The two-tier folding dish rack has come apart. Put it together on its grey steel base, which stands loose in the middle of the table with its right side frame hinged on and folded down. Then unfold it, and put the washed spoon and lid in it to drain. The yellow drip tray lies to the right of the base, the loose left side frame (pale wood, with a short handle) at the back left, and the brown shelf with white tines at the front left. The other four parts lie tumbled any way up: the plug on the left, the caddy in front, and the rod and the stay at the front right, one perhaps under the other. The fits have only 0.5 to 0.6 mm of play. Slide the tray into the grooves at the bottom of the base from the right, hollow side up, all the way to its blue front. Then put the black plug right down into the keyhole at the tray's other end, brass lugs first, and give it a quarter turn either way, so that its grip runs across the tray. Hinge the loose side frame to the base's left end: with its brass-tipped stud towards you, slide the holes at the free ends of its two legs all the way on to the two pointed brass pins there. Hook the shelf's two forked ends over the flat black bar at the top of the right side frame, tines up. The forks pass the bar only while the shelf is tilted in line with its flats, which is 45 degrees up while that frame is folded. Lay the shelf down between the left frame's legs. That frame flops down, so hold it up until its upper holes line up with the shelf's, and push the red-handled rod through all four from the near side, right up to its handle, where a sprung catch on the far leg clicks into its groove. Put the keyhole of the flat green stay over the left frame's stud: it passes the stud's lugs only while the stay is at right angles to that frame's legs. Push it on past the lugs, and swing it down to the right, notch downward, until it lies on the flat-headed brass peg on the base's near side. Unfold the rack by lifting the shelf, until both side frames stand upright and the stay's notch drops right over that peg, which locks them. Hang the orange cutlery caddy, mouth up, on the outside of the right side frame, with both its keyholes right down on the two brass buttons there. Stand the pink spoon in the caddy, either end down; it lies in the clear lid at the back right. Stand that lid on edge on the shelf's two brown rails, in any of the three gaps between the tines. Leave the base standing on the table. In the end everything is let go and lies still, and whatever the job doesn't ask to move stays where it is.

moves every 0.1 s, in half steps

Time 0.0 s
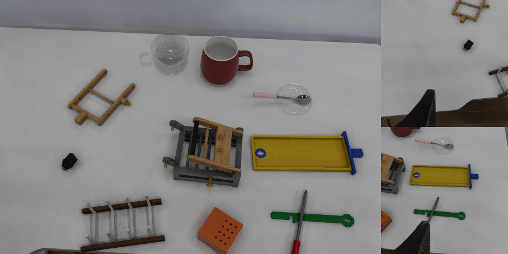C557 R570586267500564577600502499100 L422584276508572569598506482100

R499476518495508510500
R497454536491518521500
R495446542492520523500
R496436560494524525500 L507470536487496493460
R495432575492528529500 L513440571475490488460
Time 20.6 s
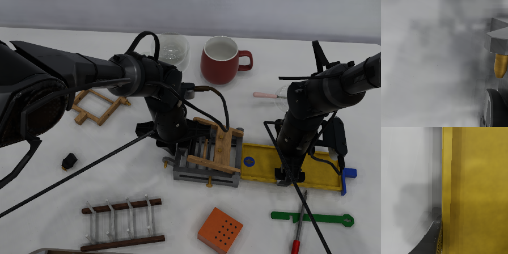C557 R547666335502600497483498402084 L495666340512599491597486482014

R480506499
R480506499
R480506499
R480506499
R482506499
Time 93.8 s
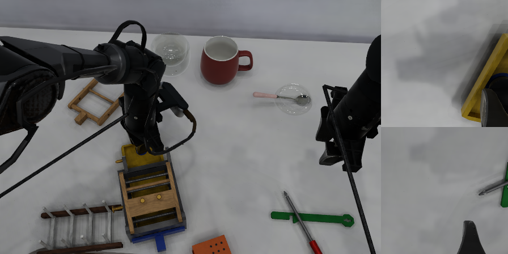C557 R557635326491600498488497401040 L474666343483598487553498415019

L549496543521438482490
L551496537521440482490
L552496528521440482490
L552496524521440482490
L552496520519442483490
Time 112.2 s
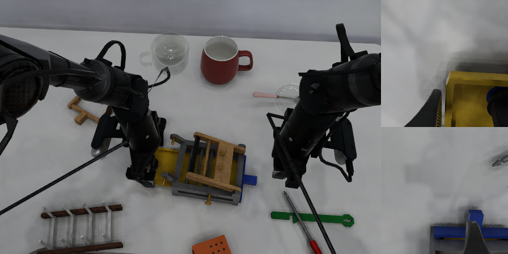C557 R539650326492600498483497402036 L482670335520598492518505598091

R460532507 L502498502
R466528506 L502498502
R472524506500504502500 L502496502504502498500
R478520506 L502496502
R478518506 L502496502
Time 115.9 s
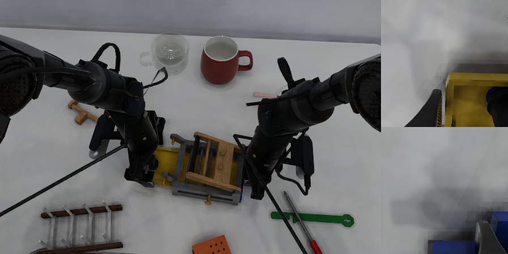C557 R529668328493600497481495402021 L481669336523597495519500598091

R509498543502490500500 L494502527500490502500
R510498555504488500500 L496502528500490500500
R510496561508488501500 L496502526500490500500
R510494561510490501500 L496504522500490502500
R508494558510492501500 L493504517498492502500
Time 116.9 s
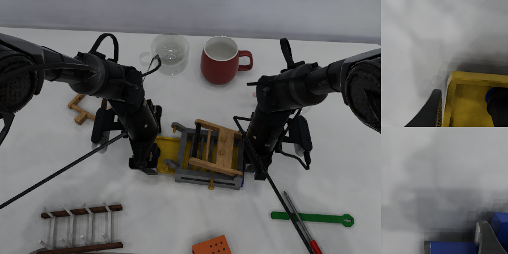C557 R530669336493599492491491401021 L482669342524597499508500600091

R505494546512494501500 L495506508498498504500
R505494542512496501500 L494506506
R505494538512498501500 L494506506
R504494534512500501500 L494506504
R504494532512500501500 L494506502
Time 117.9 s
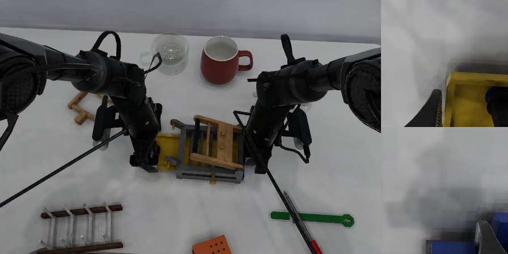C557 R530668340493600496493495400021 L481669343522597498507500600091

R503496510 L496504498
R503496508 L496504496
R502498506 L496504496
R502498504 L498502496
L498502496
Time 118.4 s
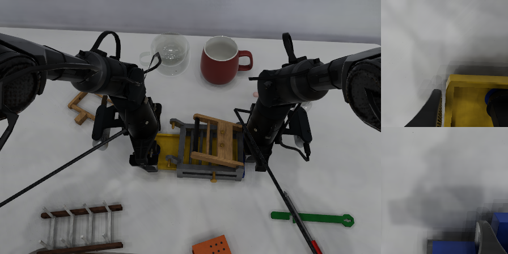C557 R530668342493600497494497400021 L481669344522597499506500600091

L498502496
L498502496
L498502496
L500502496
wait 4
R500500498500500500519 L500500498500500500509
R500500498500500500519 L500500498500500500509
R497500492498500498509 L502500494498500500505
R493502482494498498500 L503500492
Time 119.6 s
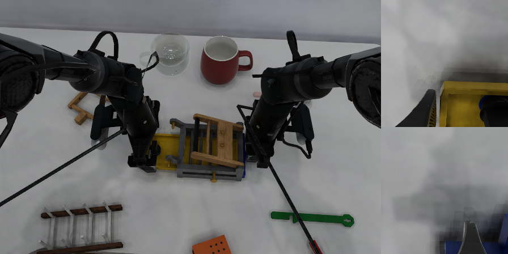C557 R532668344492600500493499400039 L480669345522597500506499600099

R493502482494498498500 L501500492
R493502484 L502500494
R513472483 L498466494
R531440480 L492434495
R556416466 L486416503502512500500
R577410454 L483412515506524502500
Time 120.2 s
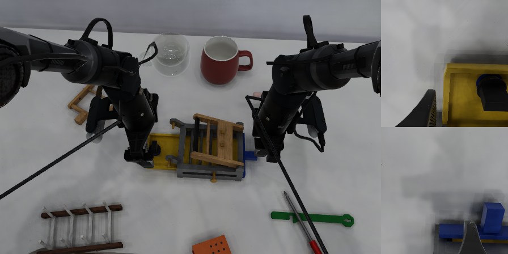C557 R536656342492600501493500400039 L480661345523597500509498600099

R581422450 L481440519506532504460
R573436453 L481466517506532506460
R563446455 L485480519506532506460
R544466465 L491482515504524504464
R544464465 L495482516504524502478
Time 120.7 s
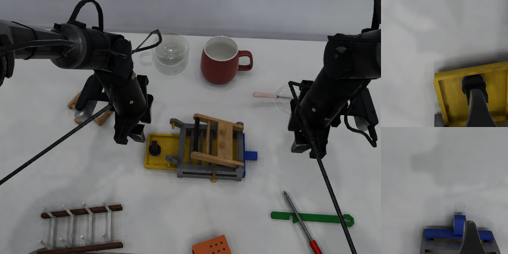C557 R549642336492600501493500400039 L476656348520598499529495596033

R549458462494498500500 L493484519506526504493
R557450458494498500500 L492484523506530504500
R544464467 L493486519506524504500
R524486474494498498500 L489486521506530504500
R509502481494498498500 L486488525506538506500
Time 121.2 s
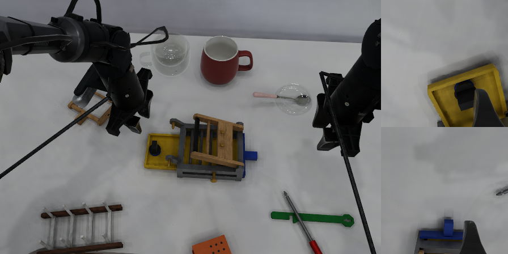C557 R556634332492600501493500400039 L475654351518598500546492588030

R503506484494500500500 L484486529508546505500
R503506486 L484488531511550507500
R503506486 L484490531511550507500
R501506488 L484492531511550507500
R499504492 L482494531511550507500
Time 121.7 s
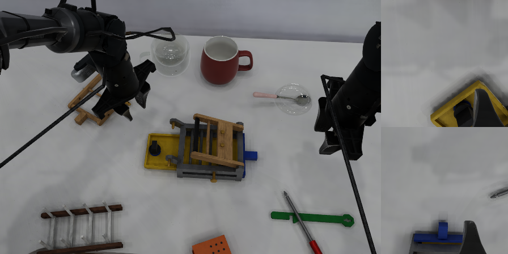C557 R557635331492600499494498400039 L472652357515599502573488567030

L482494531509550507500
L484496533511552507500
L484496533511552507500
L484498533511550507500
L484500533511550507500
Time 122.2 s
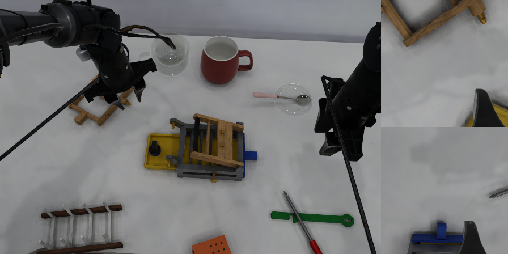C557 R557635331492600498494498400039 L469652363512599504592487536030

L486502533511550507500
L486504533513550507500
L486504535513550507500
L488506535512550505500
L489506539512550505500
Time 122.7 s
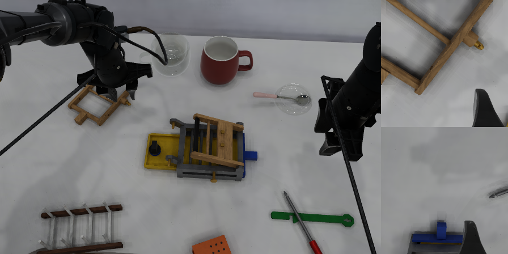C557 R557635330492600498494498400039 L466654368509599505600491501030

L489506541514550505500
L489506543514548505500
L491506543514548503500
L496502532512532501500
L496502528510530501500
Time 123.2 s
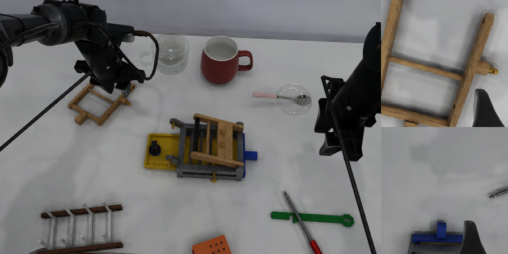C557 R557635330492600498494498400039 L462657374508599509595496469030

L496500528510528501500
L500500528510528499500
L502498522508518499500
L502498522508516497500
L500498524508518499500
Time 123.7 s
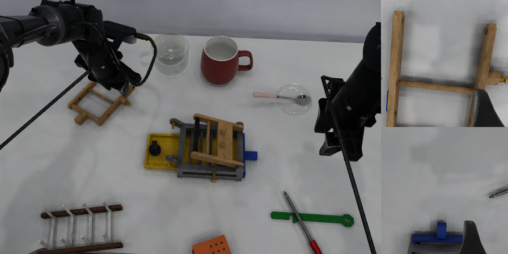C557 R557635330492600498494498400039 L461659377508599511588498453030

L500498526510522499500
L500498528510524499500
L502496522508516497500
L503494518506506498500
L505492514
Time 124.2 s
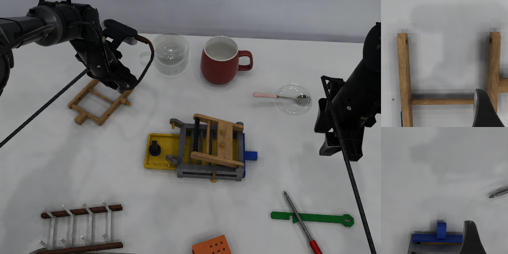C557 R557635330492600498494498400039 L460660379508599512582500443030

L507492512
L507492510
L507494510
L505494510
L504496506
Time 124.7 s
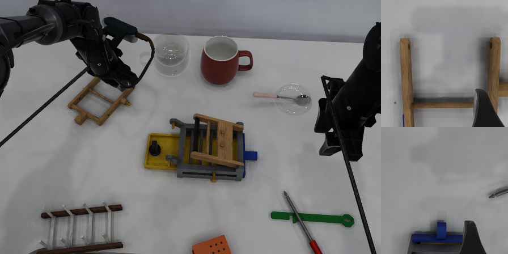C557 R557635330492600498494498400039 L460659380509599514582500443030

L502498504
hold
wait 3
L506518504
L511532507
L515538507500502502500
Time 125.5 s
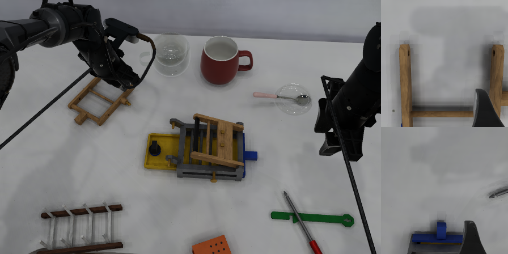C557 R557635330492600498494498400039 L461662382509599514583500444030

L514534503
L512528503
L508520503
L506516506
L504516506
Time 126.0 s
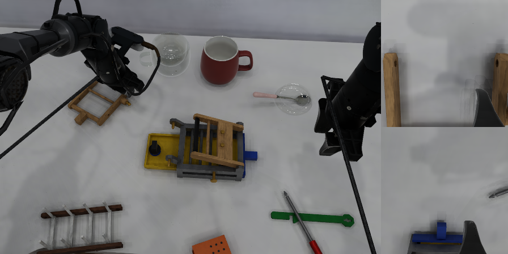C557 R557635330492600498494498400039 L462668382510599514583500444030

L506516504
L506516502
L504512502
L504508502
hold
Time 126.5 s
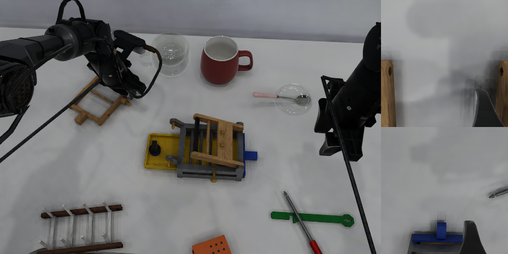C557 R557635330492600498494498400039 L463670383510599514583500444030

hold
hold
L500500498500504502470
L500500498498504502470
L500500498498502502486
